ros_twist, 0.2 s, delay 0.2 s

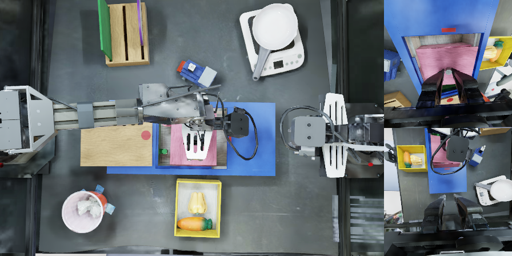R 2 -219 220, 0 46 -89, 100 -2 -2, 21. L 8 -12 95, -20 -3 -98, -98 2 20, 15. Camera -17 -1 848, 6 -1 -100, 0 -100 1

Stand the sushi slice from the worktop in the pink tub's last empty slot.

right_twist: {linear: {x: 0.000, y: 0.000, z: -0.008}, angular: {x: -0.04, y: 0.00, z: 0.01}}
right_gripper: {position: 0.020}
left_twist: {linear: {x: -0.002, y: 0.000, z: -0.016}, angular: {x: 0.03, y: -0.21, z: -0.02}}
left_gripper: {position: 0.000}
